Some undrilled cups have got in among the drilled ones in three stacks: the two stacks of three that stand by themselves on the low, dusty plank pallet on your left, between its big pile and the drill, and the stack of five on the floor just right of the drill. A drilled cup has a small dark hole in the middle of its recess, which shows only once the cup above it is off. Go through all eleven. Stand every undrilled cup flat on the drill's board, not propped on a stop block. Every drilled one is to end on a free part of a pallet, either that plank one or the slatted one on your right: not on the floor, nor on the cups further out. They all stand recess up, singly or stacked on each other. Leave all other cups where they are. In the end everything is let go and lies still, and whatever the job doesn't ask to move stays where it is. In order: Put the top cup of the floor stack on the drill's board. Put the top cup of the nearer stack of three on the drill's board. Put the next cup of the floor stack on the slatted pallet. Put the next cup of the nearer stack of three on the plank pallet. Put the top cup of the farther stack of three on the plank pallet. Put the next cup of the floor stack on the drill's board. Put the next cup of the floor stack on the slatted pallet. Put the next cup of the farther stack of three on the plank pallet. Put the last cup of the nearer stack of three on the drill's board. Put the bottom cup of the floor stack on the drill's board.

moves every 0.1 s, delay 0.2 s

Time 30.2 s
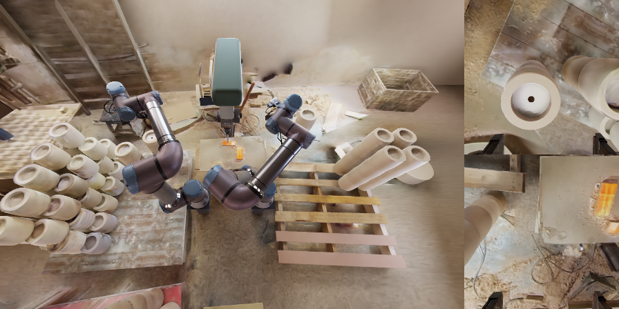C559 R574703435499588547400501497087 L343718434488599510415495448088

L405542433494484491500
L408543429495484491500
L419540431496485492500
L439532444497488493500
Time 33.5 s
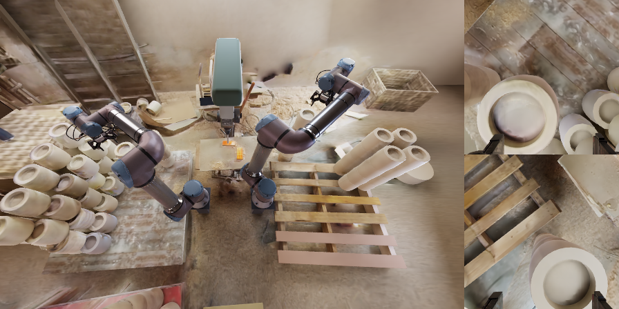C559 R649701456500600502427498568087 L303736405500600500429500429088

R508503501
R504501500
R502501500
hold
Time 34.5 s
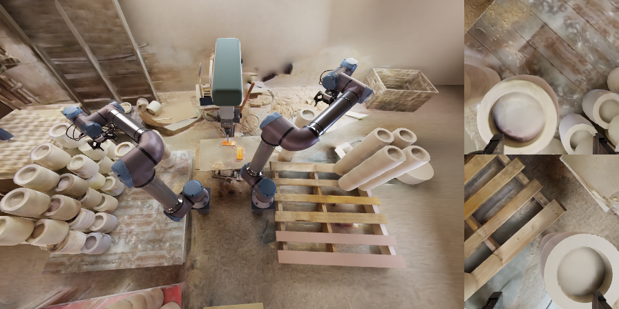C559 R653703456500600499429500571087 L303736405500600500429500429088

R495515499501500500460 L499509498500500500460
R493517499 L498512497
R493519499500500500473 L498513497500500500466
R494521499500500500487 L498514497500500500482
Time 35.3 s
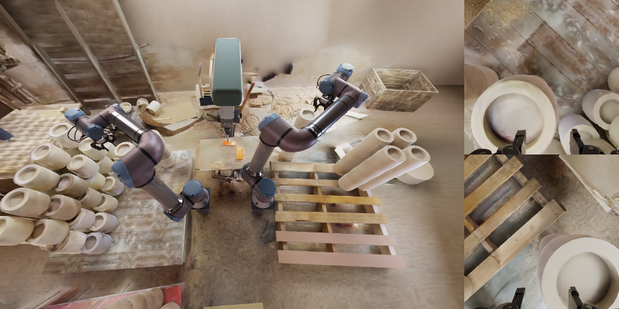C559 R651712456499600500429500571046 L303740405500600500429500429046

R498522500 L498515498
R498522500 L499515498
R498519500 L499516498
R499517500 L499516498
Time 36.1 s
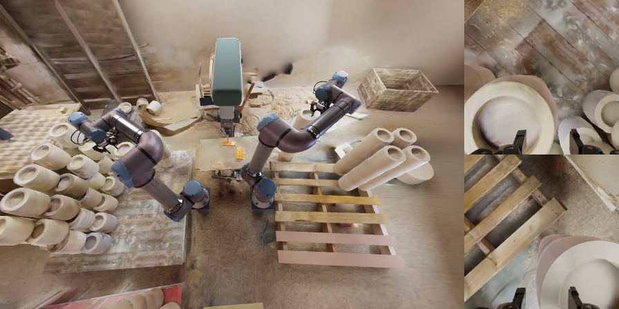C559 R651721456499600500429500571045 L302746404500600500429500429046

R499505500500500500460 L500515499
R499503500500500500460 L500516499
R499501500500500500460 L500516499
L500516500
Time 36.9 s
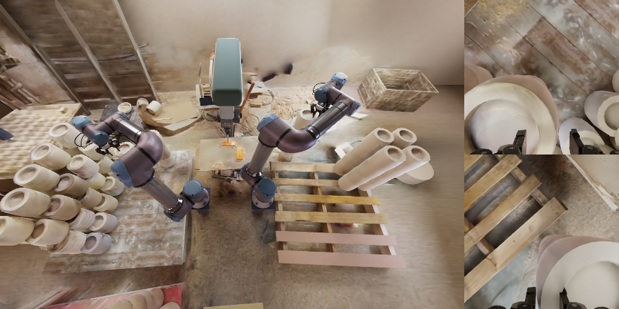C559 R651723456499600499429500571024 L302753404500600500429500429046

R497490499 L500512500
R496484499 L500511500
R494480498 L500509500500500500460
R492477496 L500507500500500500460
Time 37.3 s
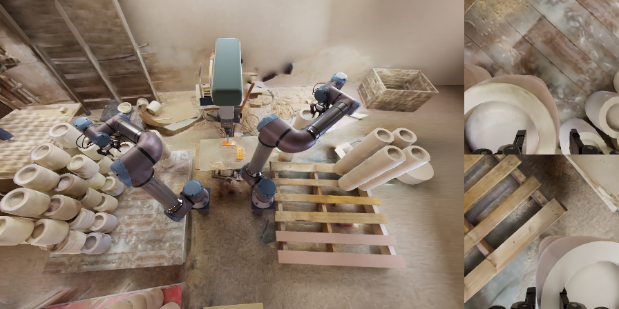C559 R650722456499600499429500571024 L302755404500600500429500429046

R491476495 L500504500500500500460
R490477494 L500503500
R492482496 L500502500500500500463
R492483495 L500502500500500499473
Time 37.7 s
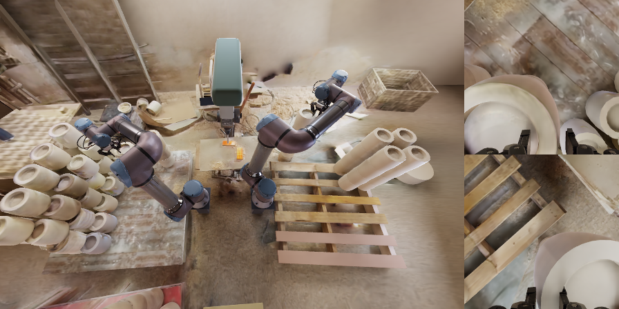C559 R648717455499600499429500571024 L302756404499600500429500429028

R492484496 L500501500500500499473
R492485496 L501501500500500499473
R490484495 L501498500
R489483494 L501495500
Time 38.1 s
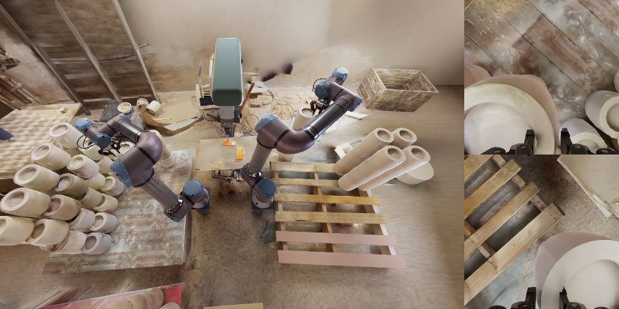C559 R646713454499600499429500571024 L302756404500600500429500429028

R487482493 L501489500
R486481492 L500483500
R485480492 L499478500
R485480492 L499474500
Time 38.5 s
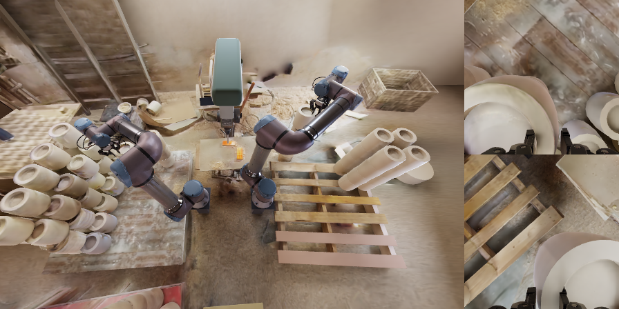C559 R643710452499600499429500571024 L302756403501600500429500429028

R488484494 L499478500
R492489496 L499483500
R495493498 L500489501
R498495499 L500492501
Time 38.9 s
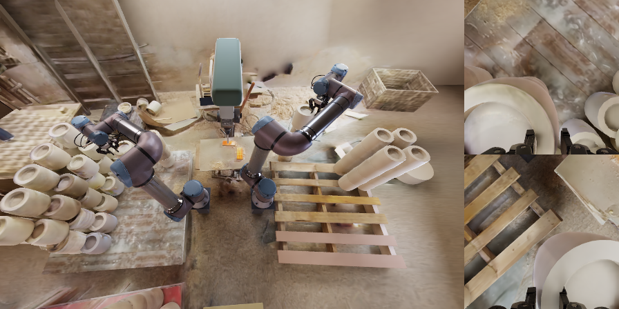C559 R640706451499600499429500571024 L302751403501600500429500429028

R499496499 L500495501
R500497500 L500497500
R500497500
hold
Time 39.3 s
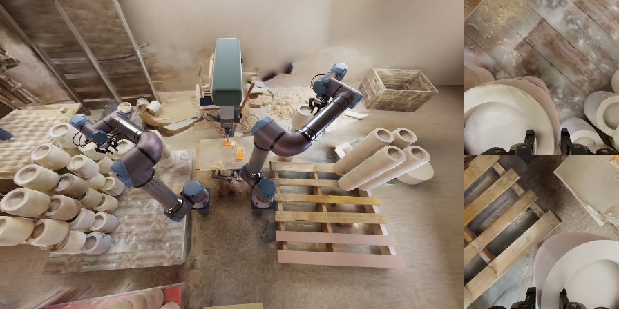C559 R639705450499600499429500571024 L302749403500600500429500429028

hold
hold
hold
hold
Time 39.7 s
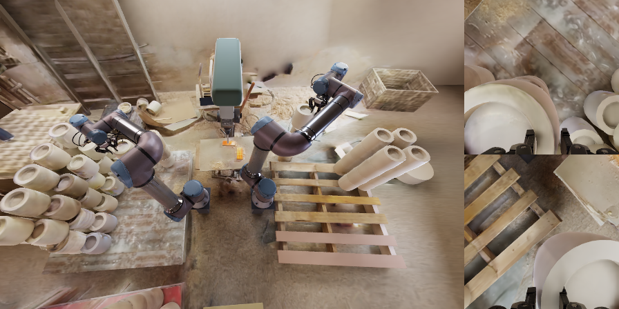C559 R639705450499600499429500571024 L302749404500600500429500429028

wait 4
L506497497
L522490487
L545482472
L571474456
L593473442
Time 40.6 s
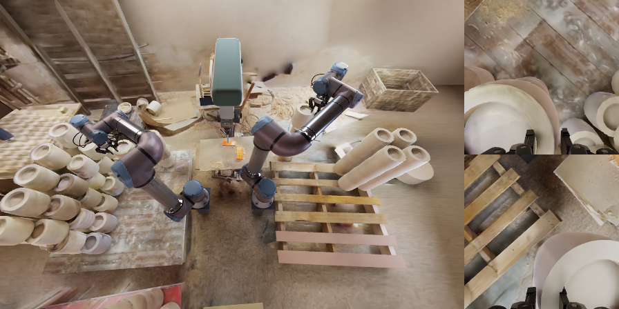C559 R639705450499600500429500571024 L306747400500600500429501429028

L606478432
L585485445
L583493446
L574499451
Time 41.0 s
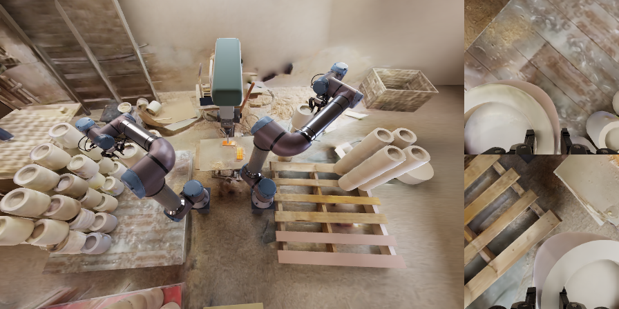C559 R639705450499600499429500571024 L326742388500600500429501429028

L561502459
L544503471
L527502482
L515501491
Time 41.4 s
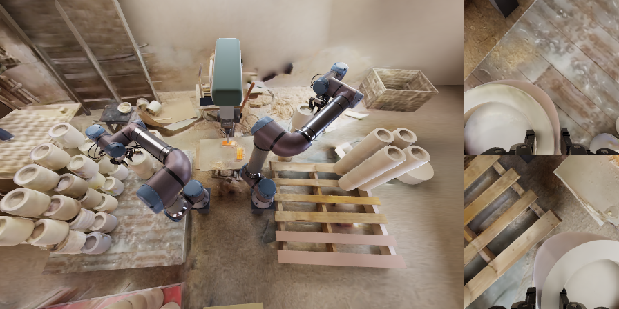C559 R639705450499600499429500571024 L342741376500600500429500429028

L507500496
L504500499
L502500500
hold
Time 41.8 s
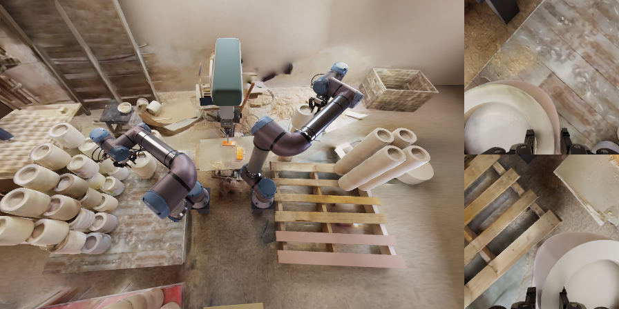C559 R639705450499600499429500571024 L346742374500600500429500429028

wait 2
L502500503
L508502511
L517504523
L530507537
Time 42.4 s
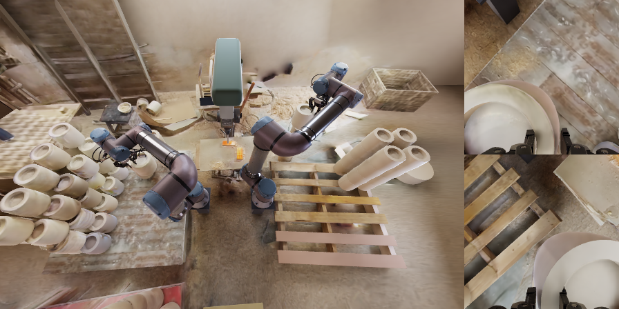C559 R639705450499600499429500571024 L346742375500600500429500429028

L544510550
L558514561
L573517568
L587520571
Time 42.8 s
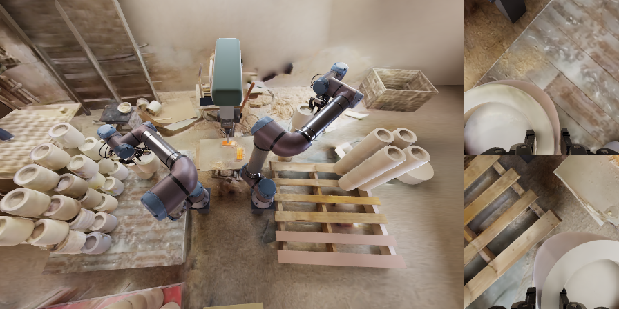C559 R639705450499600499429500571024 L354744384500600500429500429028

L599523569
L609526563
L617528555
L591522538
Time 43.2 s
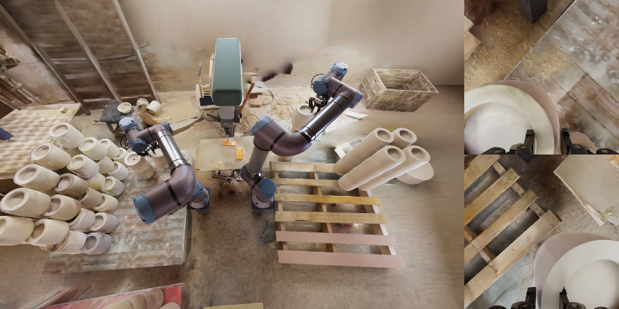C559 R639705450499600499429500571024 L376748401500600500429500429028

L593524529
L595525521
L602528514
L605531507
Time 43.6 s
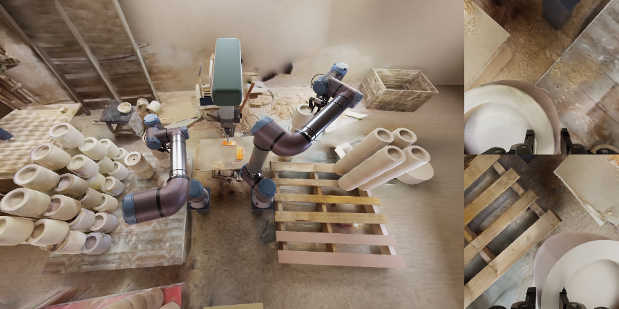C559 R639705450499600499429500571024 L400754410500600500429500429028

L603532499
L595532492
L585530487
L574527484
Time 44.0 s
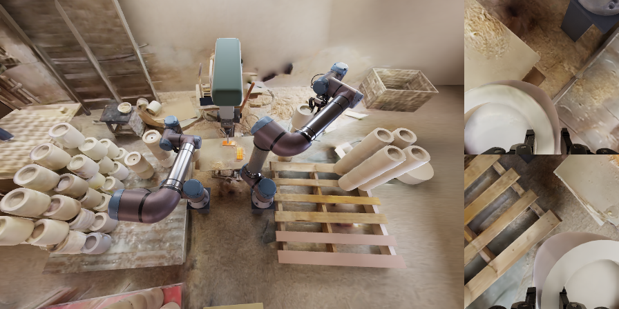C559 R639705450499600499429500571024 L425762411500600500429500429028

L561524483
L548519484
L534514488
L521509492
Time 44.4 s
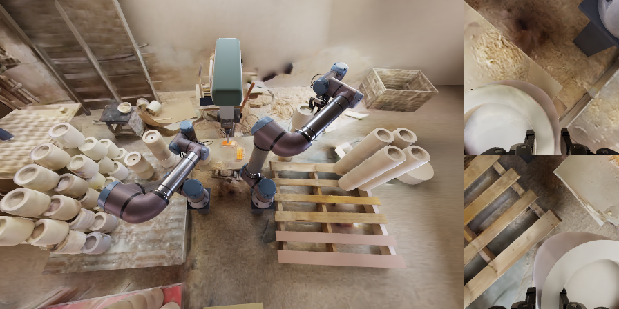C559 R639705450499600499429500571024 L442768407500600500429500429028

L512505496
L506503498
L503501499
hold
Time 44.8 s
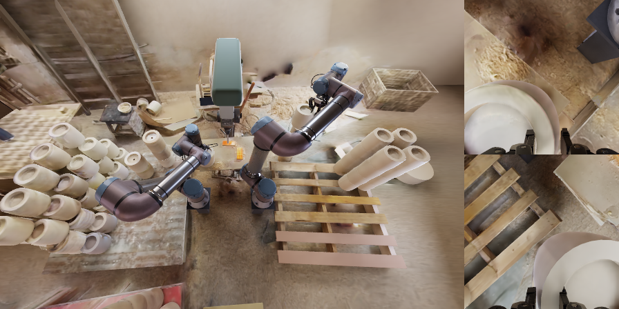C559 R639705450499600499429500571024 L447770405500600500429500429028

hold
R497502499
R490506498
R478512495
R463520491
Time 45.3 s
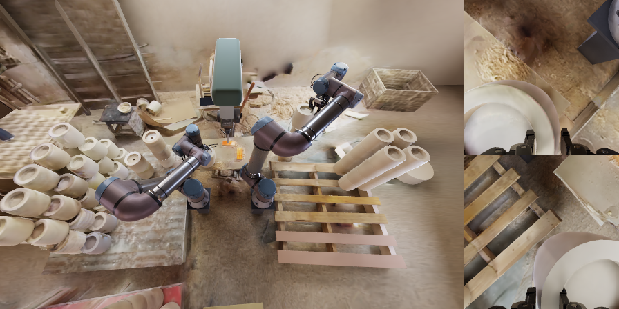C559 R639706450499600499429500571024 L447770405500600500429500429028

R448529485
R434539479
R422549473
R412559466
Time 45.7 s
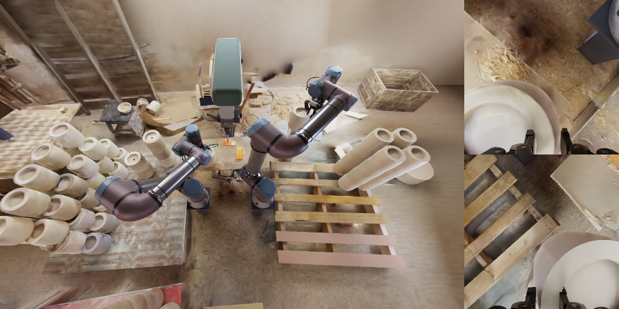C559 R630711448499600499429500571024 L447770405500600500429500429028

R406568459
R403576453
R425560462
R425565458
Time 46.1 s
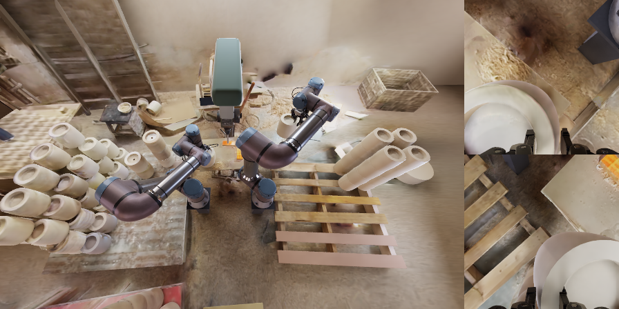C559 R609725440499600499429500571024 L447770405500600500429500429028

R427568454
R424575449
R424579445
R429578445
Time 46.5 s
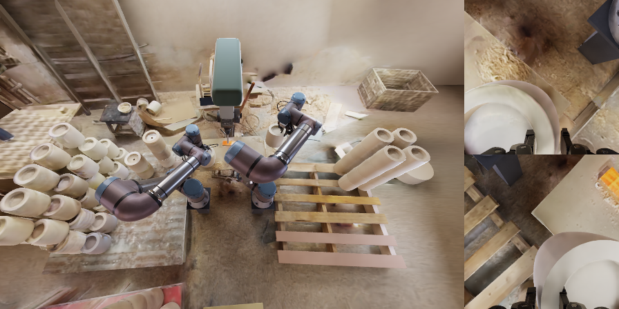C559 R590741430499600499429500571024 L447770405500600500429500429028

R438572449
R450561457
R463546468
R476530479
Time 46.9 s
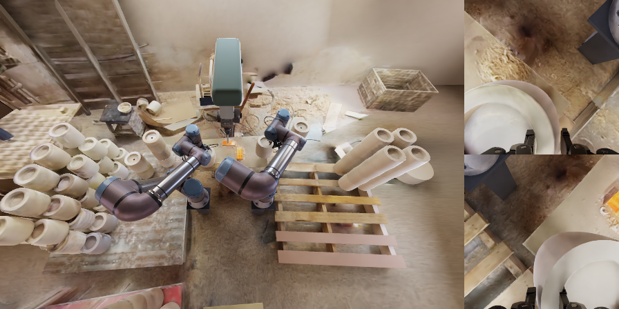C559 R574759417499600499429500571024 L447770405500600500429500429028

R486517488
R493509494
R497504497
R498502499
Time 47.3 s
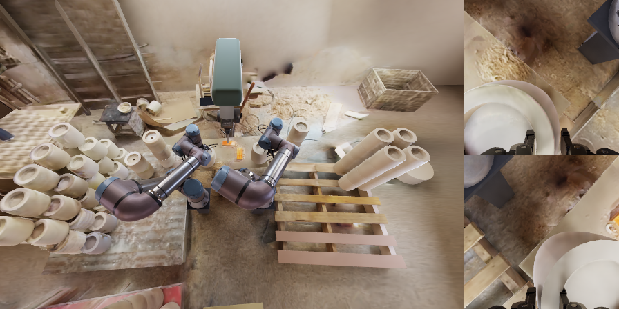C559 R568766412499600499429500571024 L447770405500600500429500429028

hold
hold
hold
hold
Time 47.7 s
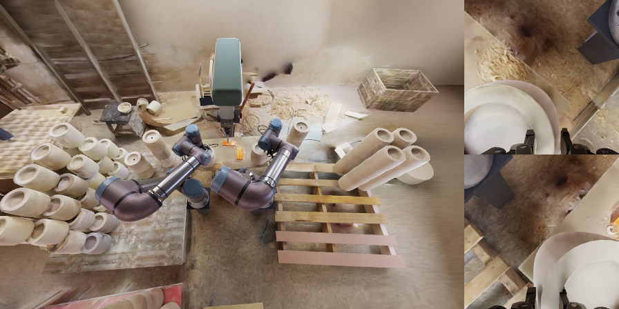C559 R568766412499600500429500571024 L447770405500600500429500429028

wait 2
R501502504 L502501500
R502504509 L505502500
R503508511 L507503500
R503511513 L509504500
R503513510 L507506499
R502515507 L506507499
R501514503 L504506499
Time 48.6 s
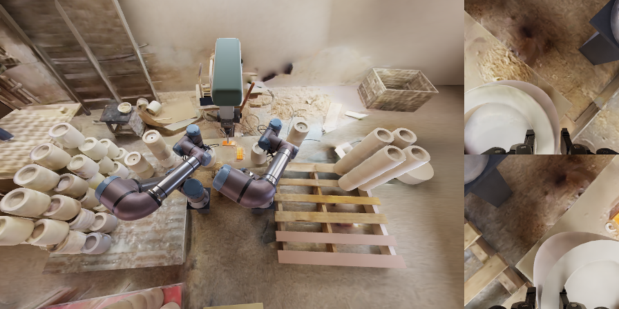C559 R568768415499600500429500571024 L449771405500600500429500429028

R500514501 L503508500
R500513501 L502510500
R500511500 L501509500
R500509500 L500509500
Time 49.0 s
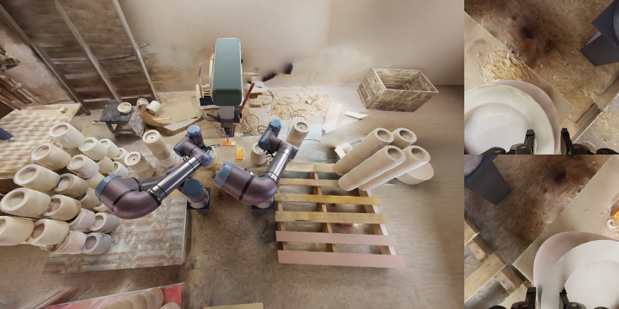C559 R569772416500600500429500571024 L450772405500600500429500429028

R500506500500500500519 L500506500499500500516
R500504500500500500519 L500505499499500500516
R500502500500500500528 L500504499499500500525
R500501500500500500528 L500502499499500500525
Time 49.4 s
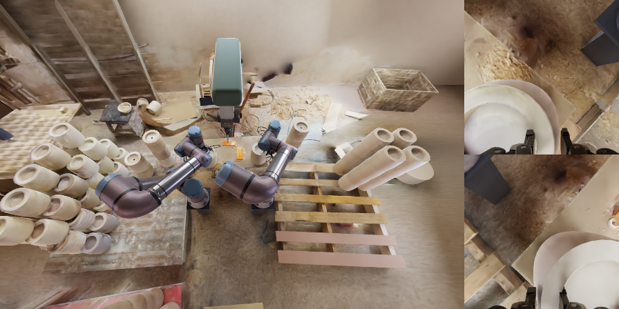C559 R569773416500600500429500571024 L450774406500600500429500429028

R500495499500500500530 L500496499500500500534
R500489499500500500518 L499490499500500501519
R500489499500500500510 L499489499500500501514
R500484500500500500509 L500484499500500500509
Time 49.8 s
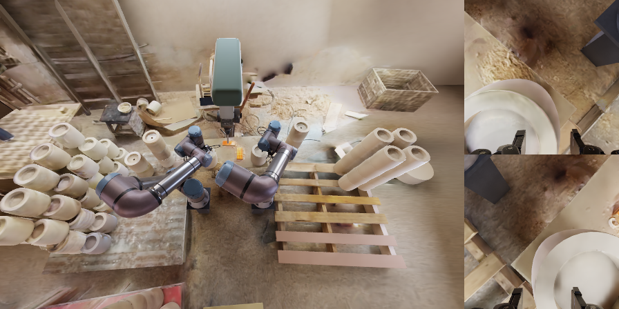C559 R569773415499600500429500571052 L450774405500600500429500429053

R500481500 L500482500500500500505
R501485500 L500485500
R501488500 L500489500
R501493500 L500494499
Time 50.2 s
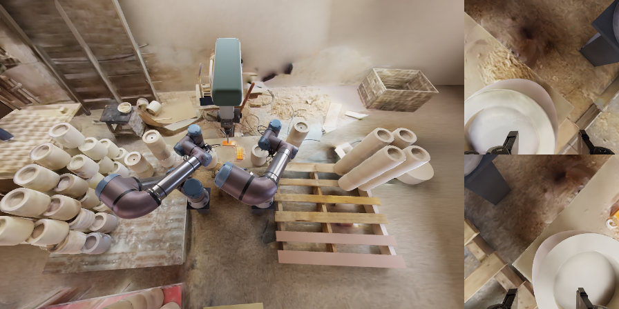C559 R569769415499600500429500571061 L450770405500600500429500429062

R501496500 L500497499
R501497500
R500498500
hold
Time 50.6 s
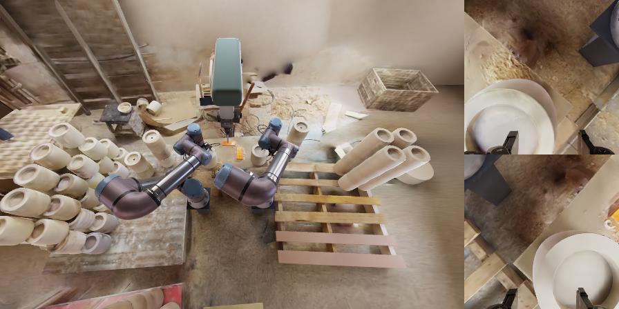C559 R569768415499600500429500571061 L450768405500600500429500429062

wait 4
L498499502
L494495506
L487488513
L477480521
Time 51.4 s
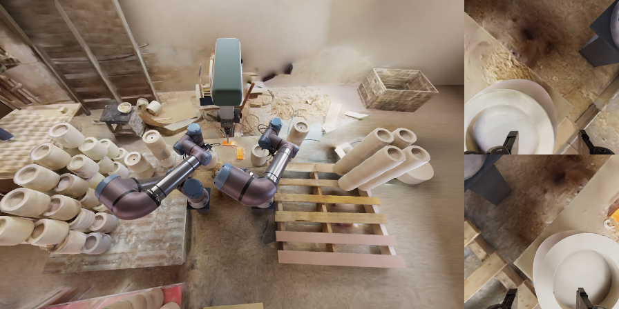C559 R569768415499600500429500571061 L450768405500600500429500429062

L466472529
L453466536
L439461542
L423457545
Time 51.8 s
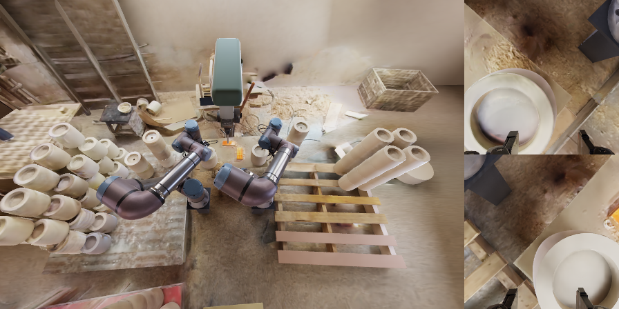C559 R569768415500600500429500571061 L444763411500600500429500429062

L407455546
L390454543
L410465531
L398466524
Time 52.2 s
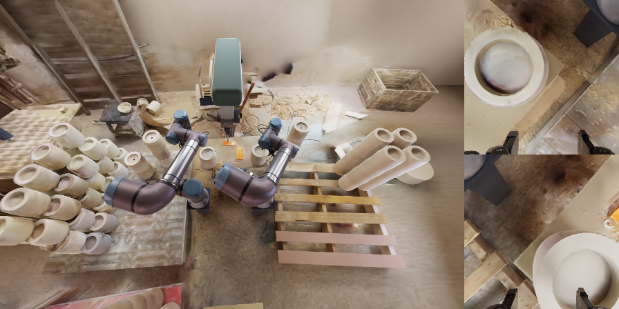C559 R569768415500600500429500571061 L426753422500600500429500429062

L386467516
L368467507
L391474502
L381476492
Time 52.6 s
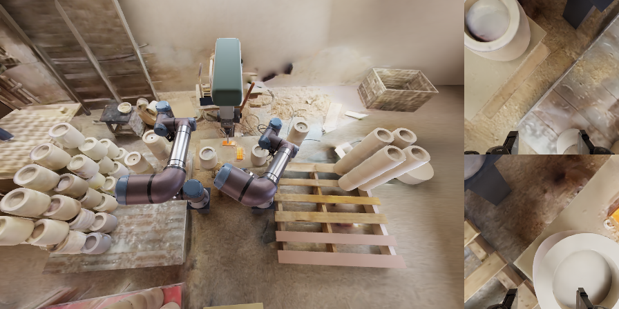C559 R569768415500600500429500571061 L401745428500600500429500429062

L375478480
L400483481
L391484470
L388486460
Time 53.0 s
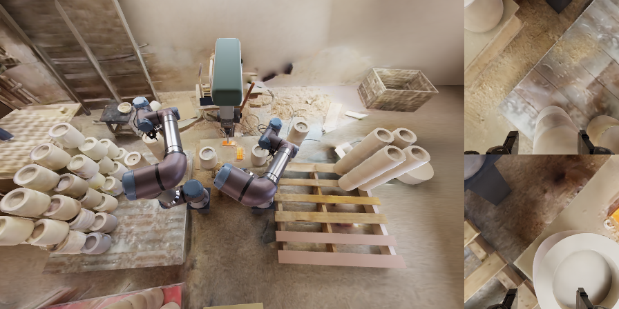C559 R569768415500600500429500571061 L373739427500600500429500429062

L383487449
L408490457
L414492452
L424494452
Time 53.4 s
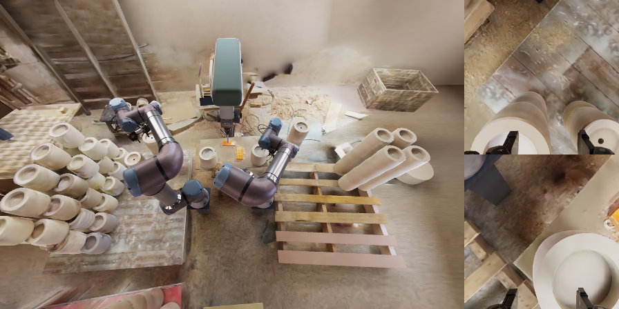C559 R569768415500600500429500571061 L347736418500600500429500429062

L433495454
L447496462
L464497473
L479498483
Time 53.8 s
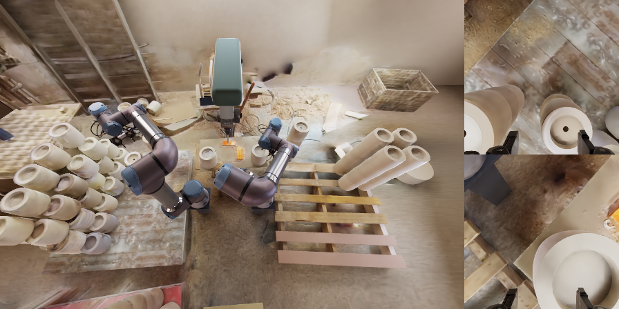C559 R569768415500600500429500571061 L329735408500600500429500429062

L489499491
L494499495
L497499497
L498499498
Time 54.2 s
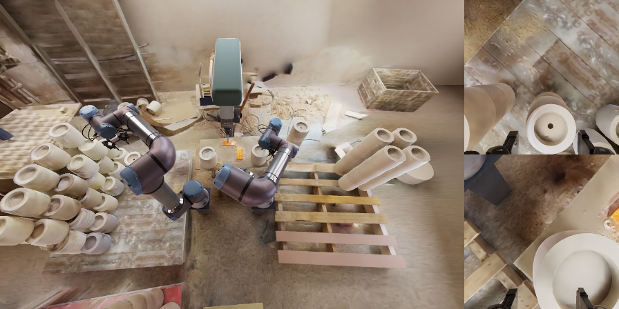C559 R569768415499600500429500571061 L325735404500600500429500429062

L499500498
L499500499
hold
L492511502
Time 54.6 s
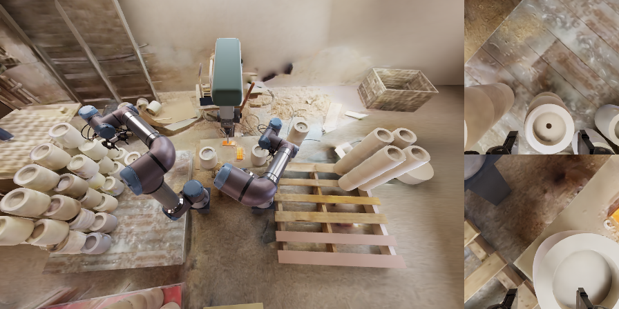C559 R569768415499600500429500571061 L324734404500600500429500429062

L473539506
L449577508
L432612506
L442598504
L444605499
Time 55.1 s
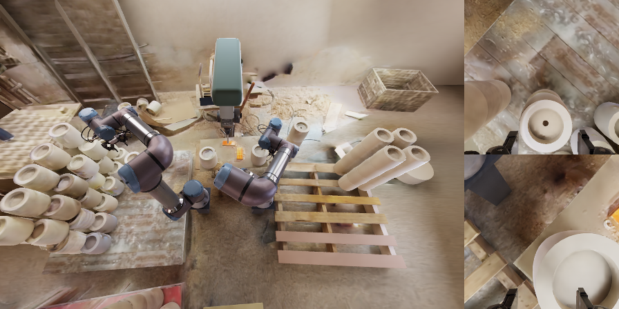C559 R569768415499600500429500571061 L316745405500600500429500429062

L456588496
L469565496
L481543496
L491524498
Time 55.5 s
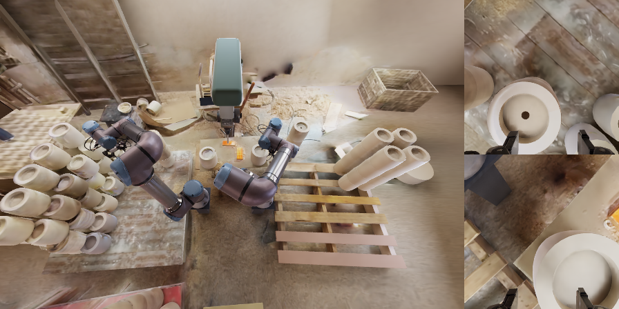C559 R569768415499600500429500571061 L303769405500600500429500429062

L496512499
L499506500
L500503500
hold
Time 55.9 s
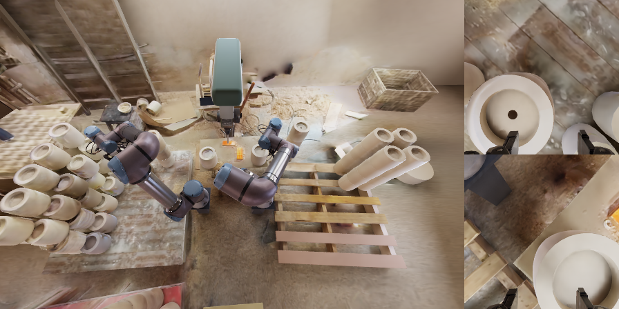C559 R569768415499600500429500571061 L301774405500600500429500429062

hold
hold
hold
hold
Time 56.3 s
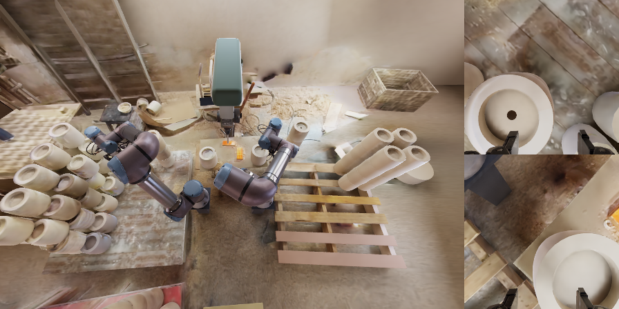C559 R569768415499600500429500571061 L301775405500600500429500429062

R505497504
R517487515
R536474531
R559460549
R585448565
R573457555
R591455562
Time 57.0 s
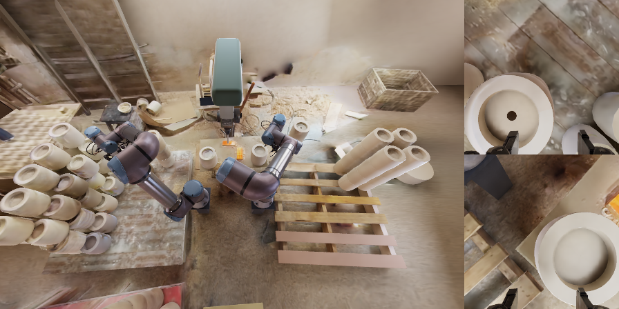C559 R578761424499600500429500571061 L301775405500600500429500429062

R608455566
R589465552
R607466555
R618471553
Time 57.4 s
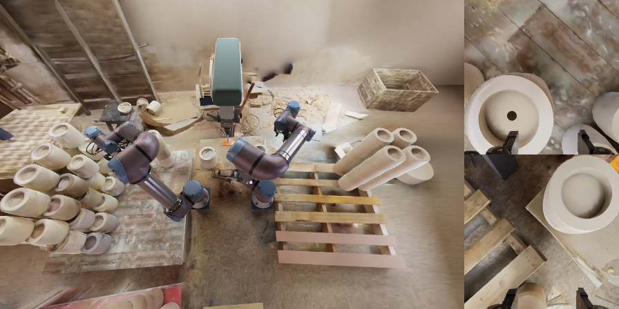C559 R601750439499600500429500571061 L301775405500600500429500429062

R596478541
R604482539
R602487533
R597491528
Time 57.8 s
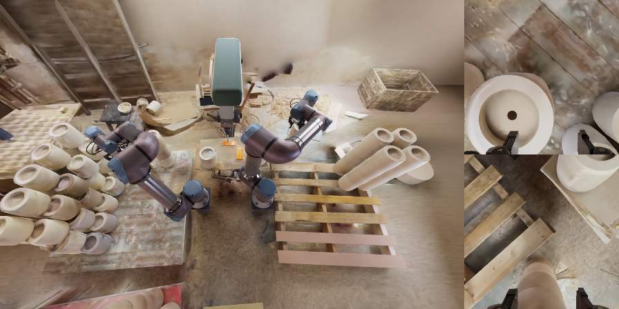C559 R626743450499600500429500571061 L301775405500600500429500429062

R580494521
R555497514
R533499508
R518500504
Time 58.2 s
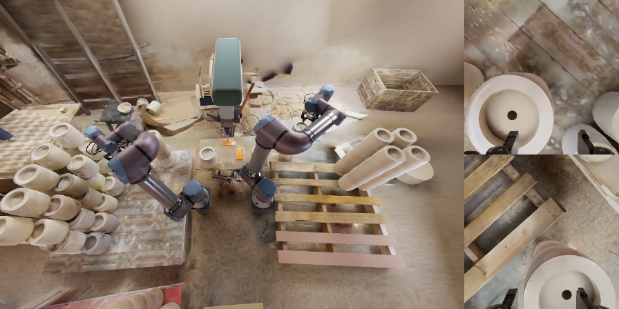C559 R647741457499600500429500571061 L301775405500600500429500429062

R509500501
R504500500
hold
hold
